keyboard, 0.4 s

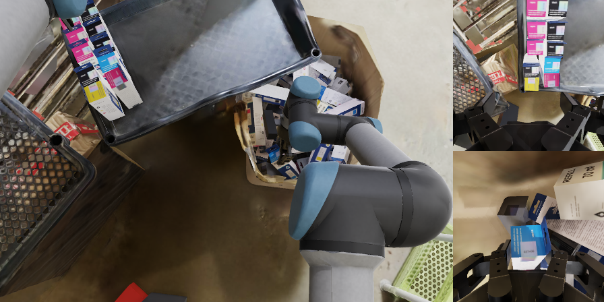R 170 1145 209, -12 89 -45, -9 44 89, 42. L -340 634 345, 5 99 -11, 90 0 43, 85. Camera 964, 0 98 19, 100 0 0

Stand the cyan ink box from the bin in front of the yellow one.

R> a9 r52 s6 i5 e1 j6 x22
